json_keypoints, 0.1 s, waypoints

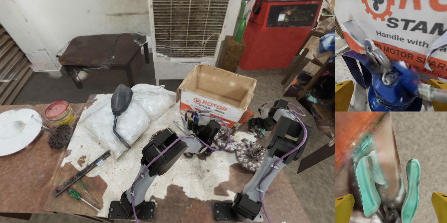R 433 -462 18, 33 -4 -94, -9 -100 1, 93. L 432 -100 99, 95 1 -31, 1 -100 -1, 89. Camera -106 60 840, 62 2 -78, 2 -100 -1
{"right": {"points": [392.6, -457.6, 130.9, 437.7, -406.0, 17.3, 427.5, -518.5, 18.3]}, "left": {"points": [318.1, -101.3, 136.3, 432.4, -154.5, 98.0, 431.7, -45.9, 99.2]}}

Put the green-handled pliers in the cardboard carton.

{"right": {"points": [390.5, -454.2, 126.9, 433.8, -400.6, 13.5, 423.9, -513.2, 12.9]}, "left": {"points": [317.4, -101.2, 135.1, 429.2, -158.2, 95.6, 432.9, -50.3, 97.6]}}
